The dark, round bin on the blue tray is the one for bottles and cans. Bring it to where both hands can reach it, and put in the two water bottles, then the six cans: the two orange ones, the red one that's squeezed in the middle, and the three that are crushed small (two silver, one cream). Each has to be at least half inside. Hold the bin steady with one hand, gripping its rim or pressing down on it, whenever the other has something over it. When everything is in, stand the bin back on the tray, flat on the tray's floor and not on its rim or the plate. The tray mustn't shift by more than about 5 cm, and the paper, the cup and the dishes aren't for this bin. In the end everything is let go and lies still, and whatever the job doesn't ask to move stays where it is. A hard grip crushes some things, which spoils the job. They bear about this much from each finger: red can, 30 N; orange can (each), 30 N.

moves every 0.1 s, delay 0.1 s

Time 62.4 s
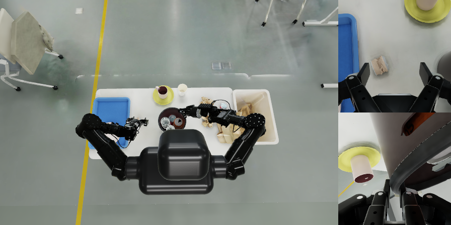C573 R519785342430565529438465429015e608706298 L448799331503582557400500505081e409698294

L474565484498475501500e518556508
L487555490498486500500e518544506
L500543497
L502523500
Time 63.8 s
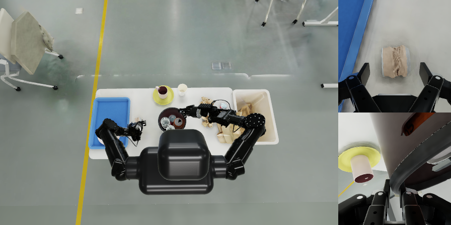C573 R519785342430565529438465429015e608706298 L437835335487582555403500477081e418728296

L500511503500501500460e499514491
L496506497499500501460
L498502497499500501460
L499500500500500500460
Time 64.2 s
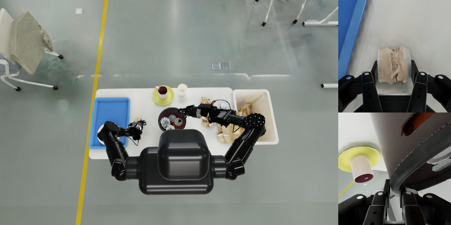C573 R519785342430565529438465429015e608706298 L437839337488583555402500478051e419732293

L499500500500500500460
L500500500500500500460
L500500500500500500460
hold
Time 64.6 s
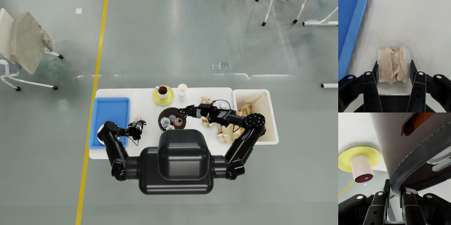C573 R519785342430565529438465429015e608706298 L437839337488583555402500478049e418731294

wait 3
L500486500
L501473500
L509452509501509501490
L518439514500518502490
L526432520501523502490
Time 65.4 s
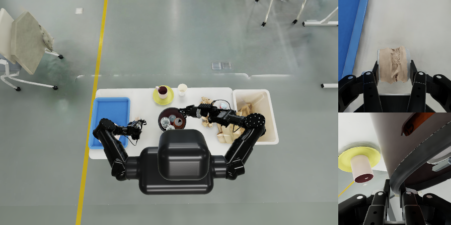C573 R519785342430565529438465429015e608706298 L441827336492584554401499487049e415722296

L530431522502526502490
L534432519503529503490
L537433517504530503490
L540435513504531503490
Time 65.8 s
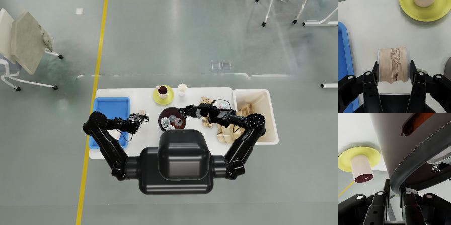C573 R519785342430565529438465429015e608706298 L454802341511584553404496526049e413700297

L542436511504532503490
L546440506504533504490
L549443502504533504490
L554454493503533505490
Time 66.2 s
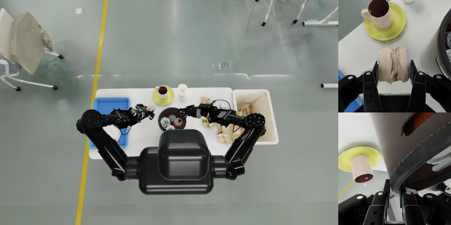C573 R519785342430565529438465429015e608706298 L471779343530584545426490567049e415683295

L557462488503534505490
L557477483503534508490e533484510
L555487482504532510490
L546503482505528512490
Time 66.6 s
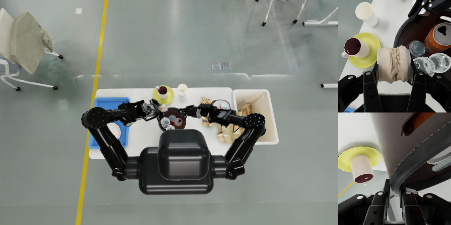C573 R519785342430565529438465429015e608706298 L494766338541586531466483593049e426674297

L537512486507525513490
L522527492510520516490
L512536499513516518490e558506509
L507543500512512516490e553515509
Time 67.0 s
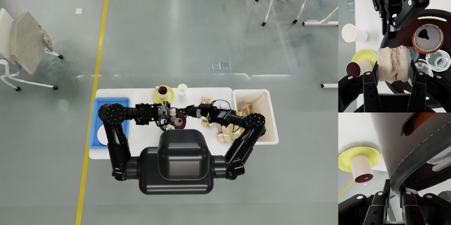C573 R519785342430565529438465429015e608706298 L505773334532590530501468595049e444674303

L510541500510510512490
L506537498505506507490
L504530497502503503490
L503516499501501501514
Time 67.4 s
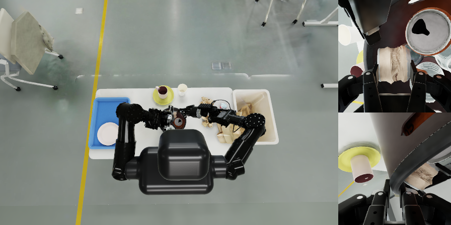C573 R519785342430565529438465429015e608706298 L508788335522590538517458589049e459681306

L502506498500501500510
L501501500500500500508
hold
hold
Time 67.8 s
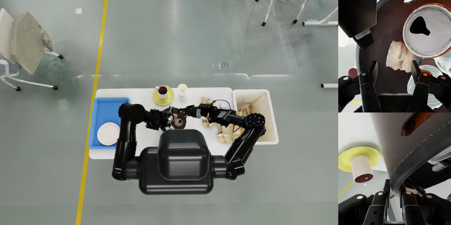C573 R519785342430565529438465429015e608706298 L508790335522590538517458589057e460684306

hold
hold
hold
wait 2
R500500500500500500514 L498488499499500499500
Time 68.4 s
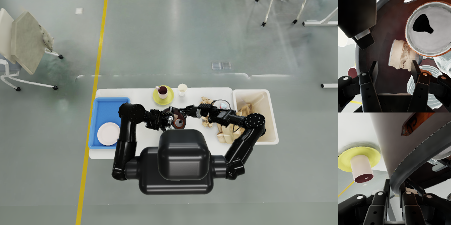C573 R519785342430565529438465429015e608706298 L508791335522590538517458589057e460683306

L497476497497499498500
R500500500500500500513 L496458500493493492500
R500500500500500500506 L494447503490488487500
L494451500488489483483
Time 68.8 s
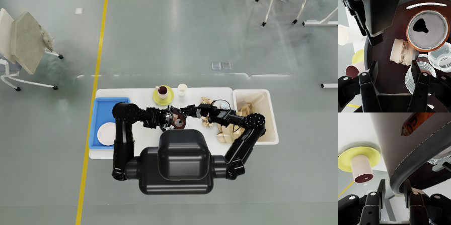C573 R519785342430565529438465429030e608706298 L507780333526591531509465593057e453677304

L494462492487491480483
R506487498 L492478470487500478483
R511475496 L491488452488509476492e439508485
R523465496500502500518 L489503440490514478500
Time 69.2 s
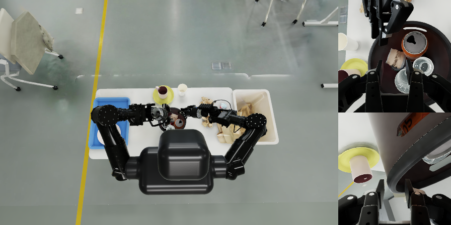C573 R520782341430566528439465429032e610704297 L506767324551584516499482598039e433672299

R532461494501503499518 L491511439492515479500
R547477502501511497529 L496520450494511485500
R558493510501518495520 L500524464495507490500
R566514514500523493528 L507531482497504495500
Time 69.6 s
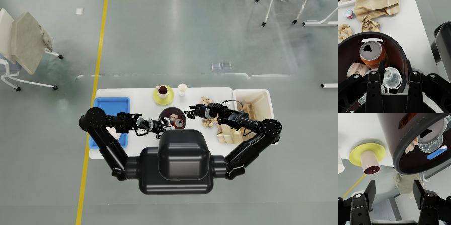C573 R534772340435567534432466435061e619695287 L503772304572569498514488598037e419682298

R568524515500526492519 L511538493
R567532513499526492511 L512533496
R564534512499526492500 L510524494
R565537512499526491500 L506512496
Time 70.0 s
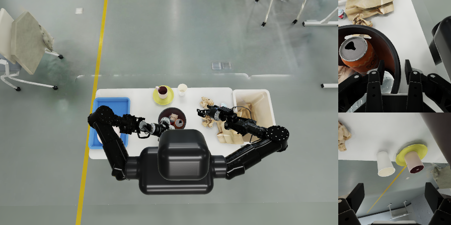C573 R560781346458573554410475464084e624695280 L507785301573568495516489598036e423693303

R563538511499526491500 L503504497e498507500
R561539510499526491500 L501499499500500500463e496503499
R559540508499525491500 L499500500500499500463
R557543507500524491500e491531511 L499500499500500500476
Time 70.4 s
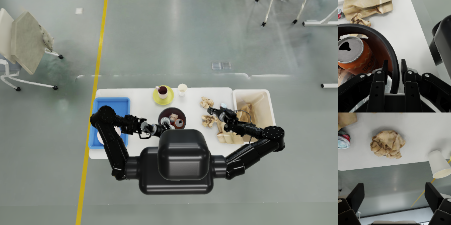C573 R587795352491576564401488501084e623702281 L508787300573568495516490598018e424696304

R556546507500524491500e487536512 L500499500500500500488
R546553506500520493500 L500499500500500500488
R537556508500516494500 L500499500500500500488
R518550506500508497500
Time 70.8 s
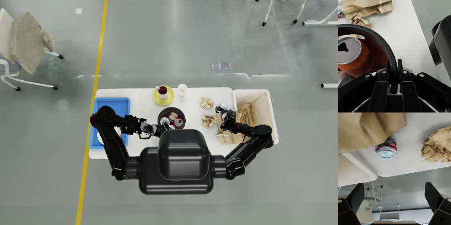C573 R610813356521574564405499532084e618715286 L508787300573568495516490598013e423696304

R503541506
R497523503
R497509500
hold
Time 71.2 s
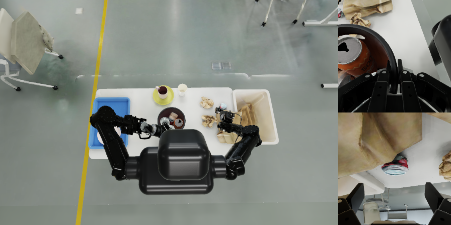C573 R612826359525574563407501536084e611726288 L508787300573568495516490598013e423696304

hold
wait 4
R503508505
R505515511
R506521515
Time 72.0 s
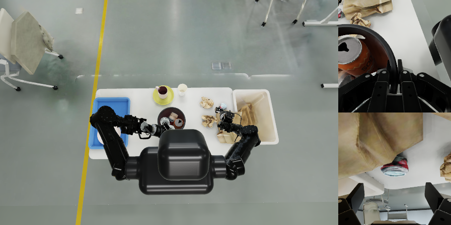C573 R613828360525574563407500536084e609729288 L508787300573568495516490598013e423696304

R504523517
R503521514
R500518512
R500514509
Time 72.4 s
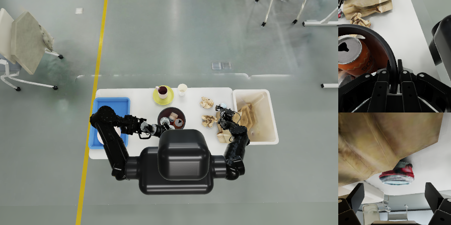C573 R616836367525574563407501536084e598738289 L508787300573568495516490598013e423696304

R498511507
R497507503
R494504500
R496502500
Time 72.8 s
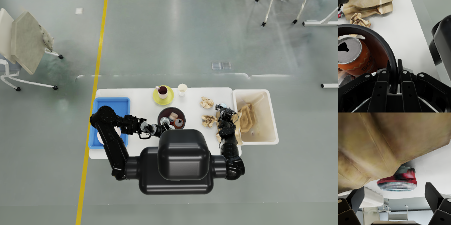C573 R617839369525574563407501536084e586745289 L508787300573568495516490598013e423696304

hold
hold
hold
R500500500500500500460
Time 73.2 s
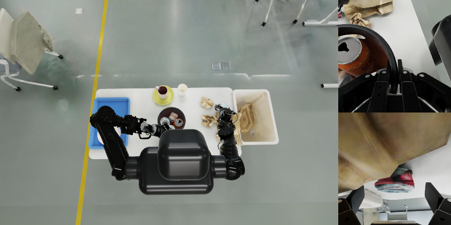C573 R616839369525574563407501536084e585746289 L508787300573568495516490598013e423696304

R500500500500500500460
R500500500500500500460
R500500500500500500460
R500500500500500500460
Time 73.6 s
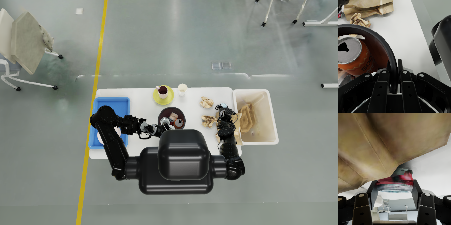C573 R616839369525574563407501536051e585746289 L508787300573568495516490598013e423696304

R500500500500500500460
R500500500500500500460
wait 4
R499494498
R499488496
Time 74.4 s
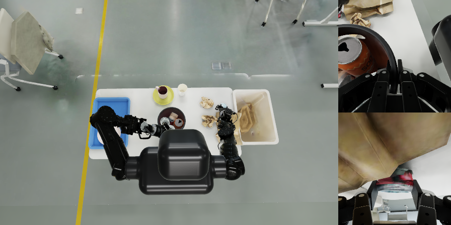C573 R616839369525574563407501536051e587745289 L508787300573568495516490598013e423696304

R500479492e550465504
R505470493
R498463491500498499490
R489459488500495499490
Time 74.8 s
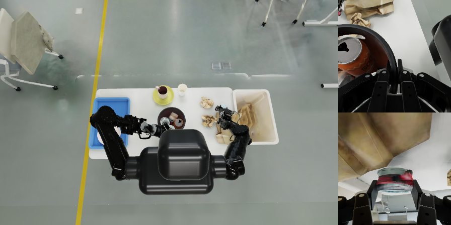C573 R613832365524575562406500535051e603733290 L508787300573568495516490598013e423696304

R478452487499489500490
R469448487498485500490
R461447489498481500490
R454450490498478500490
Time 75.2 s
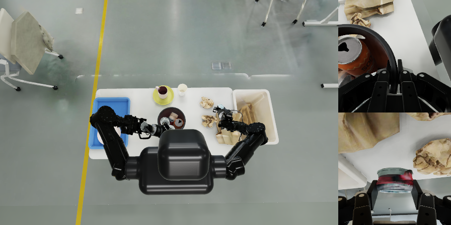C573 R600815358512577563402501518051e615716289 L508787300573568495516490598013e423696304

R450453491498476500490
R448454493498475500490
R446456492499474500490
R445457492499473500490
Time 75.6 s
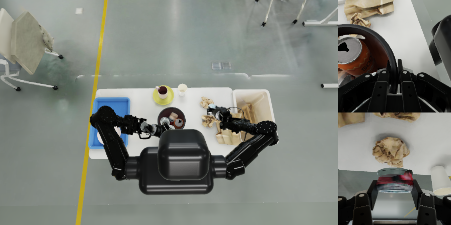C573 R579798353490580559402500482050e619702288 L508787300573568495516490598013e423696304

R444459490499473500490
R443459490500473500490
R441460488500472500490
R441461487500472499490
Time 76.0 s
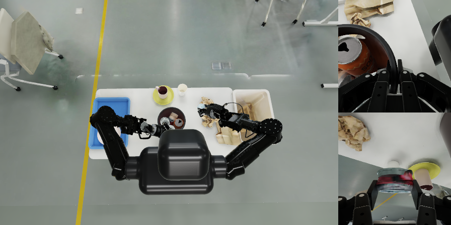C573 R556783347468582548416499446050e617693289 L508787300573568495516490598013e423696304

R439463485501472499490
R438466483502471499490
R438472480501471498490
R438477479501472497490
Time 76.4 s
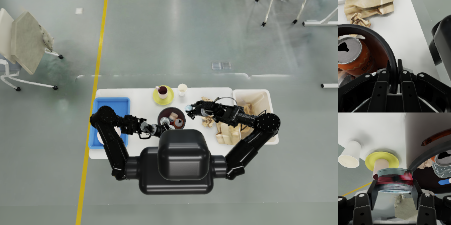C573 R531769340453583531444500417050e610687295 L508787300573568495516490598013e423696304

R444491481502476497490
R451503484503479497490
R468518491502487498490
R480525497502493499490
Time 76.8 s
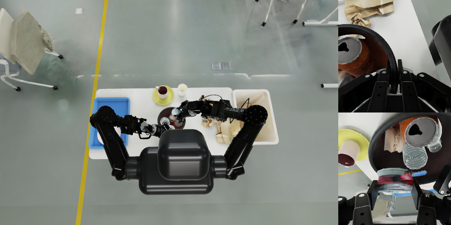C573 R511767333448584518473503404050e598686303 L508787300573568495516490598013e423696304

R492535501501498499490
R495539503501500499490
R497534503
R496527501e493521504
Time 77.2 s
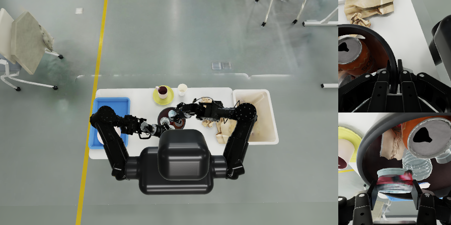C573 R507780334449584518476506403050e592693308 L508787300573568495516490598013e423696304

R497514501501500500514e497513502
R499505500500500500510
R500500501500500500508
hold
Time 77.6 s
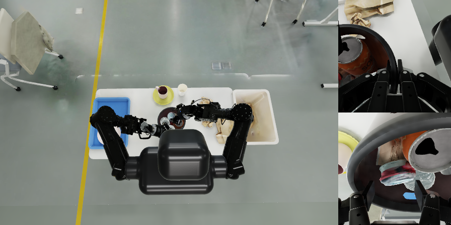C573 R506785334449584517476505403059e590697309 L508787300573568495516490598013e423696304

hold
hold
hold
hold
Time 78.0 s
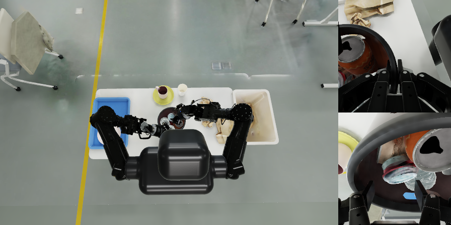C573 R506785334449584517476505403059e590697308 L508787300573568495516490598013e423696304

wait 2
R502488499
R504477498
R505461497499500501500
R506452495
R519459498500502503500
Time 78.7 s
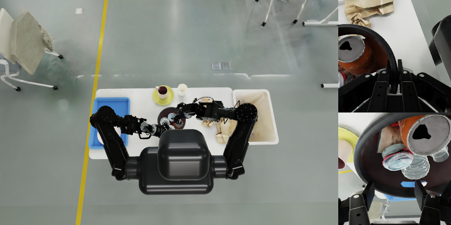C573 R507774332449584516476504403059e594691306 L508787300573568495516490598013e423696304

R532471498500505505500
R551484499500509507500 L500488500
R562490498501510509500 L499475500
R568498498501512508500 L484465509501494499490
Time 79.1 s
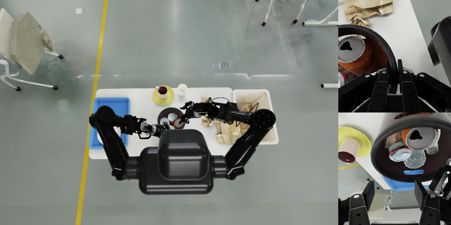C573 R521763331443580520470503405059e608685296 L508784300573568495516491598013e421693302

R566501498501512507500 L469462517501488500490
R552501498500507504500 L451472527501482500490
R540501499499504501500 L442481532502478500490
R521500501 L436493534502476500490
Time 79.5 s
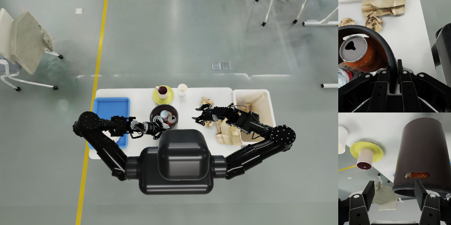C573 R543763330439575527460501408059e623685278 L494773305573568507499491600012e409684290

R509501501 L437498534502477499490e462504449
L437499535501477500490e469507452
L435500535500476500490
L435499535500477500490
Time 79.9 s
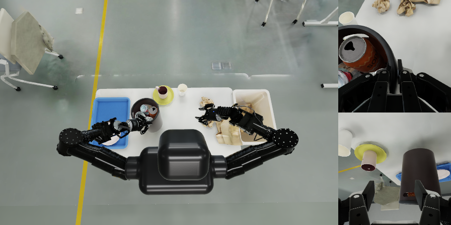C573 R546763330440575528459501409059e625685275 L469772318567568530468490594012e395684272

L435499535501477500490
L437500535501478500490
L437501535501479500490
L437502534500480500490
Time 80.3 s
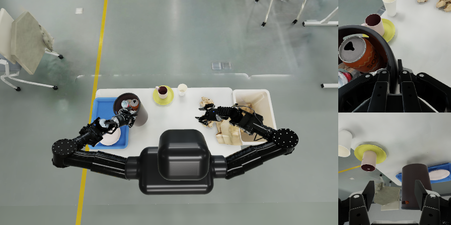C573 R546763330440575528459500409059e625685275 L443772332555567549441490580012e391685262

L437503534500480500490
L439505532500481501490
L443506531500483501490
L459511523500488501490
